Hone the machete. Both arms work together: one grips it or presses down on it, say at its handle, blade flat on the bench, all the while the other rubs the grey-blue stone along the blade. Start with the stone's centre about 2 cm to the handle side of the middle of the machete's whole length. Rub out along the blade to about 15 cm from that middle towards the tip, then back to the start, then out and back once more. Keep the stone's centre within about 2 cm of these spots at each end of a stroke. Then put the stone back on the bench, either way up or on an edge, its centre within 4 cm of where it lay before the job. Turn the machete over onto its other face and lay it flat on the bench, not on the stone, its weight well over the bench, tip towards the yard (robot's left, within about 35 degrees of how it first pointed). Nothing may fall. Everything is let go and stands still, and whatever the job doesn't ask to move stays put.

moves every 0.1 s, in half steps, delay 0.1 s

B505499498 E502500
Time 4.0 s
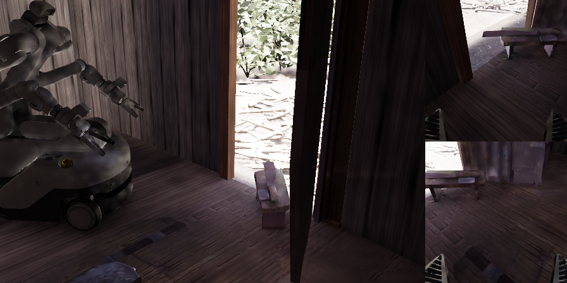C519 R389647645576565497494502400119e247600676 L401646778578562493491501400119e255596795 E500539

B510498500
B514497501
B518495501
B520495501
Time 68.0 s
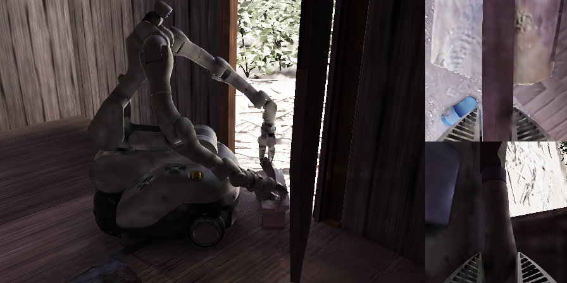C519 R583711665571555545559420505037e459616599 L574717765500600505400500492032e512573767 E500539

R500502500502500502490 L486502502500498502493
R500502500502500504504 L488502502500498502494
R500504500500500506507 L488500500500498500487
R500500500500500500500 L500500500500500500488 B500500500
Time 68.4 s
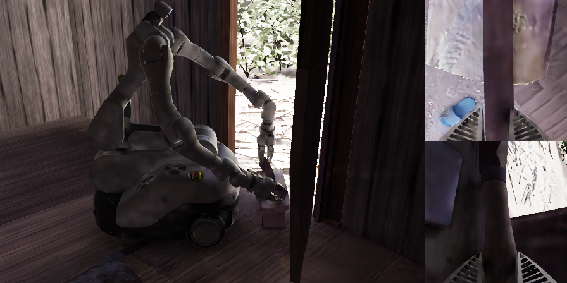C519 R582712665570556545560421505036e459616599 L572717765500600505400500492027e512573769 E500539

R500500500500500500500 L500500500500500500490
L500500500500500498492
R498504498 L510504500500500498493
R500504498 L520512500500500498494
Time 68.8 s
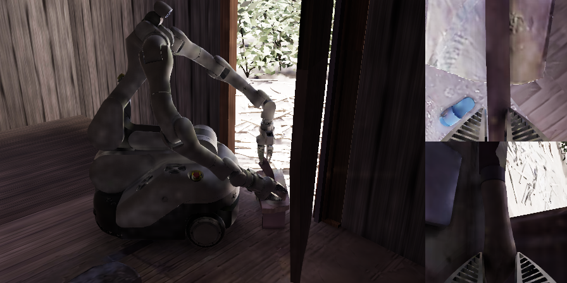C519 R582712665570556545560420505035e459615599 L572716765499600505400499492022e511572771 E500539

R500504498 L520510498500500498494
R498504498 L516510492500502498494
L528520504
L540530508
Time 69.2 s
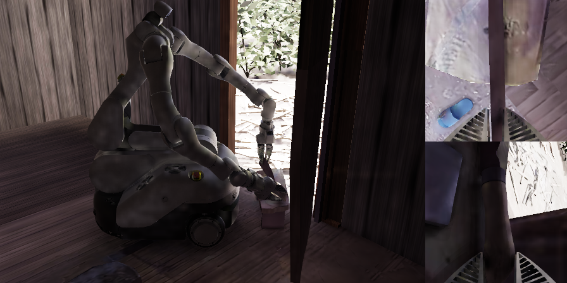C519 R582712666569556545561421505034e459616599 L572715765498600504400499491017e511572771 E500539

L528524500e516520438
L532532506e519526428
L534536506504502496500e521530422
L522532500504502496500e514524440
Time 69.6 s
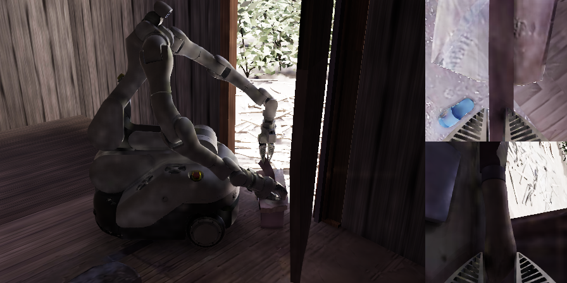C519 R582712666569556545561421505034e459615599 L573713765498600503400498491017e512572769 E500539

L526540506506502496500e518530426
L510530498504504498500e508522452
L502534496504504500500e506522460
L502540498506504498500e506526454
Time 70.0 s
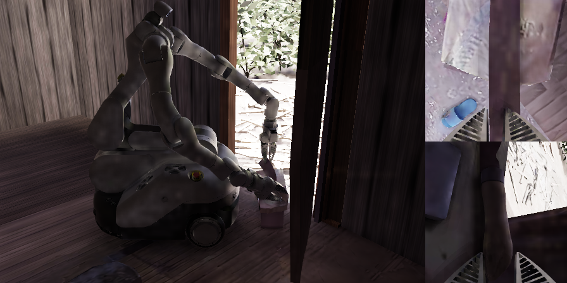C519 R582712665570556545561421505034e459615599 L577714766500600503400500490017e514572766 E500539

L484532486
L492506494
hold
hold
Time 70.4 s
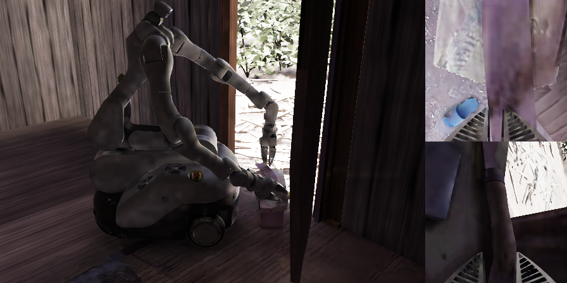C519 R582712665570556545561421505034e459615599 L576718765500600505400500492015e514575762 E500539

hold
hold
hold
hold
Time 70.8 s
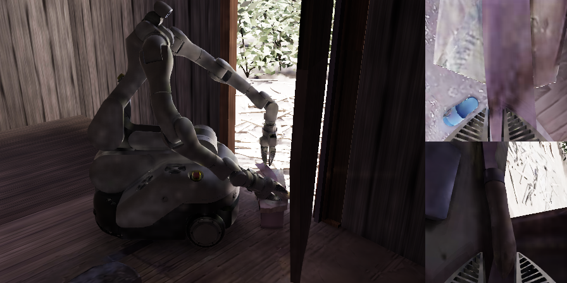C519 R582712665570556545561421505034e459615599 L576718766500600505400501492015e514574762 E500539

R496494498500500500514 L498488500
R492486496 L496476500
R494482496500500500496 L496476504
R500490498500500514495 L492476504500498500507
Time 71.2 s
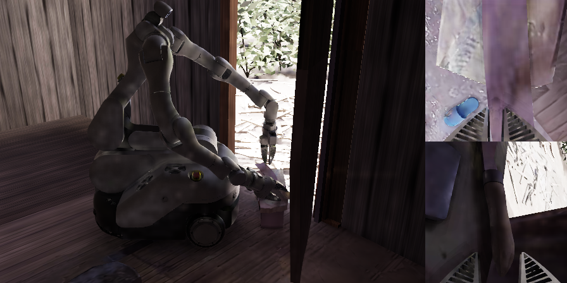C519 R581710665569556545561421505044e458615597 L576715765500600505400501492015e513573766 E500539

R506494498500502528500 L488476502500496500507
R516486500500502518500 L490484504500496500505
R518484502498500516505 L492484504500496500509
R514490502498500522505 L490480502498496500508
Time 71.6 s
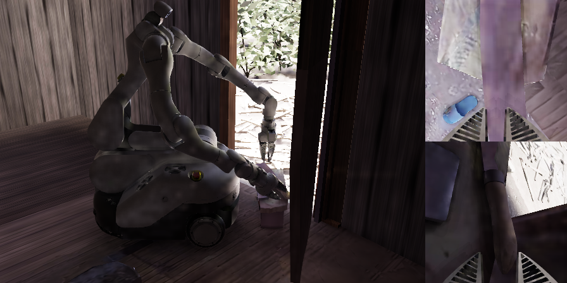C519 R581711664560567544573431505039e461613595 L574711765500600505401501490022e511570772 E500539

R522482502500502520500 L492480500
R520484504500502518505 L492482502500498500508
R518486506500502518500 L494484500500496498508
R518486506500502516500 L494484500500496498505
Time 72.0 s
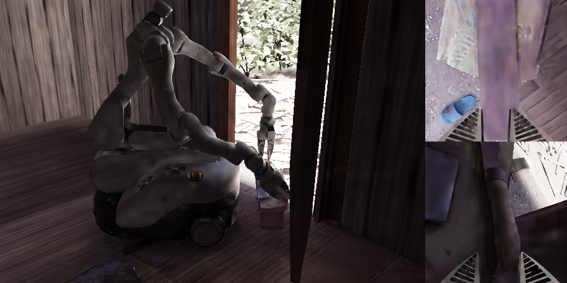C519 R582710664549576542583444505044e467612596 L572708765501600504401501488032e510568777 E500539

R516488504500502512500 L494486502
R516488504500500512500 L496488502500498500508
R514490504500500512500 L498488500498498500508
R516488504500500510500 L496488498498498500505
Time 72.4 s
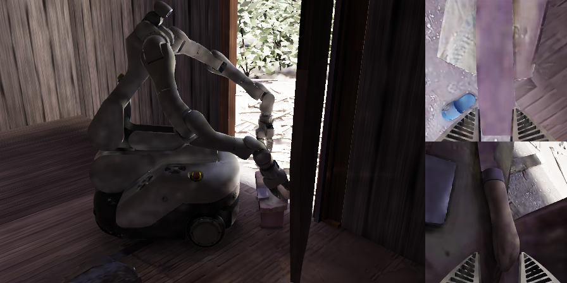C519 R584709664540582541589454505045e473611598 L571705765501600504401502487039e508566780 E500539

R512492504500502510500 L496490500
R510492504500502510500 L498490500500498500500
R510494506500500508500 L498490500
R510494506500500506500 L498492500
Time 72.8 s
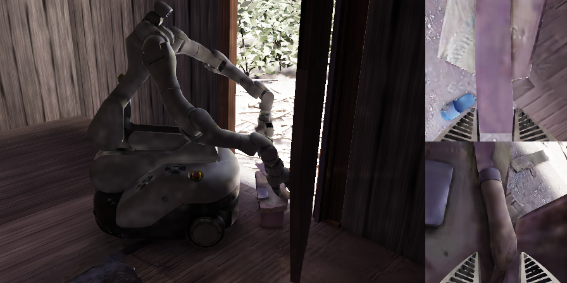C519 R585709663534585541592461504045e478610600 L570703765501600504401502486041e507565782 E500539

R506494508502500506507 L498494500500498500508
R506494508502500508507 L498492498500496498508
R506494506500500508500 L498490498
R508492510500498508500 L496492500
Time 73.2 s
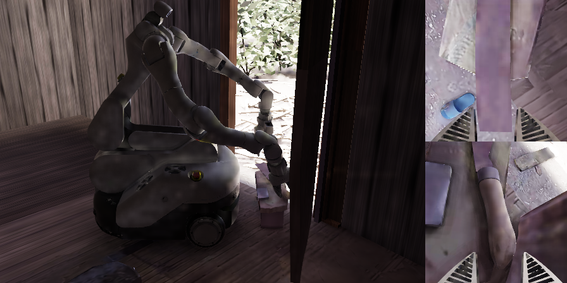C519 R586708663529587541594467503050e481609602 L570702765502600504401502484047e507564783 E500539

R508494508500500508500 L496494500
R510492508500500508500 L498492500
R506494508500500510500 L498490500498498500500
R508494506500500508500 L498492500
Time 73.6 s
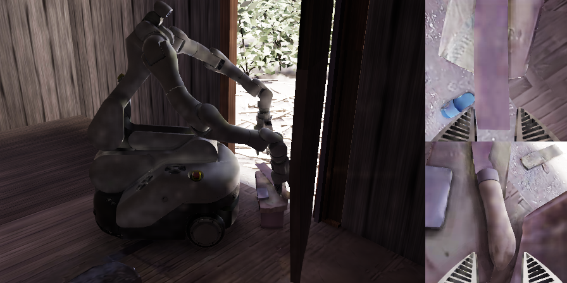C519 R586708663523589540596473503050e485607605 L569701765502600504401503484047e506564784 E500539

R508494508 L500496502
R504494508
R500496508
R500498508
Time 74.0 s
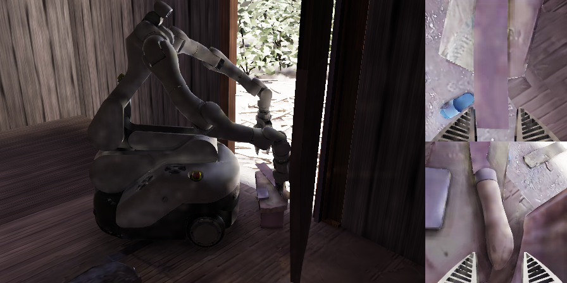C519 R587708664521589540597476503050e488606607 L568700765502600504401503483047e505563785 E500539

R500498506
R502498506
R502498504
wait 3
R502510508
R506520514
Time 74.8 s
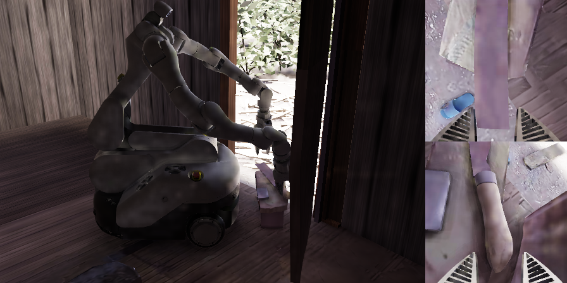C519 R587708664521589540597476503050e488606608 L568700765502600504401502483047e505563785 E500539

R508518514
R508518512
R508522512500498498500
R508518510
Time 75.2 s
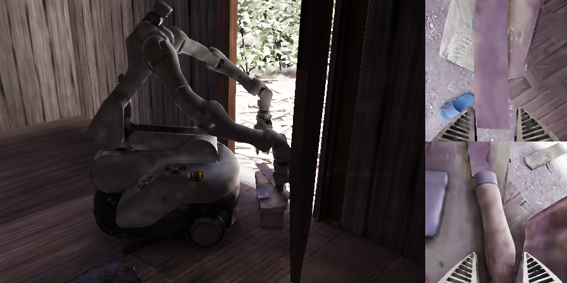C519 R588712667521589540597476503050e490606612 L568700765502600504401502483047e505563785 E500539

R508512506
R506510504
R496506502500500502493
R486504498500500506493
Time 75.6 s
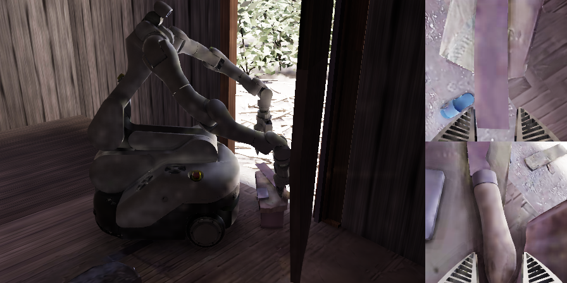C519 R588714669520589541597476504049e492606616 L569700765502600504401502483047e505563785 E500539

R484504496498500508495
R486502494498502506500
R488504494500502506500
R486506492500500506500
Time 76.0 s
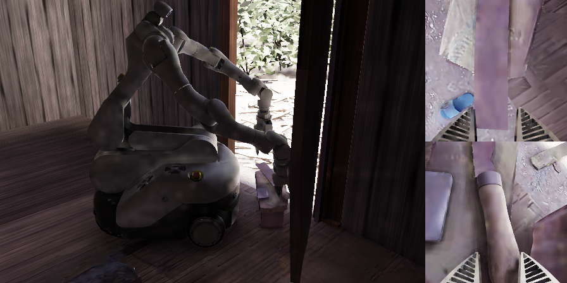C519 R586715669517590541598480504044e492606616 L569700765502600504401502483047e505563785 E500539

R486506492500500506500
R488504498500500506500
R490504498
R492502498500500504500
